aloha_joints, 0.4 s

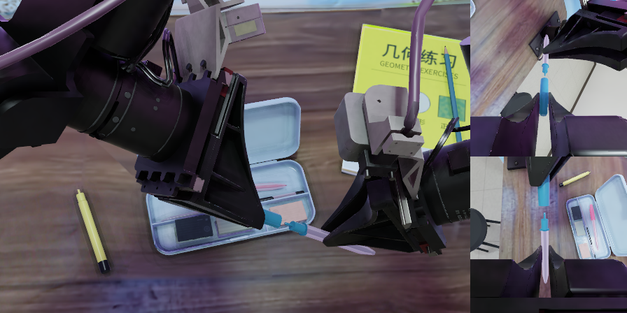R joints 26 60 60 -58 -51 -43, 140 -109 223, -6 85 -53, 99 -2 -14, 8. L joints -47 86 83 -47 39 -37, 149 -32 263, -12 -80 -59, -36 -52 77, 11. Camera 1 11 699, 41 -7 -91, -4 -100 6
[-0.825, 1.494, 1.450, -0.818, 0.683, -0.652, 0.12, 0.460, 1.046, 1.047, -1.020, -0.897, -0.746, 0.09]

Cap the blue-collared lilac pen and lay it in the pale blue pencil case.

[-0.853, 1.506, 1.426, -0.763, 0.659, -0.683, 0.00, 0.506, 1.061, 1.074, -0.986, -0.877, -0.681, 0.00]
